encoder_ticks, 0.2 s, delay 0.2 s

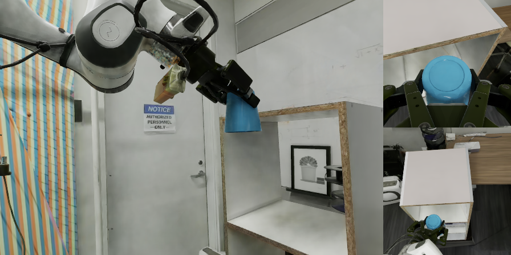R joints -9 -37 -8 -149 -9 165 4, 512 -148 308, 77 -19 -60, -24 -97 0, 64. Camera 169 -452 250, 56 83 3, 83 -56 -4
1944,1626,1960,356,1942,3924,2091,64

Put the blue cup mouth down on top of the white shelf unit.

1989,1715,1943,566,1969,3802,2072,24
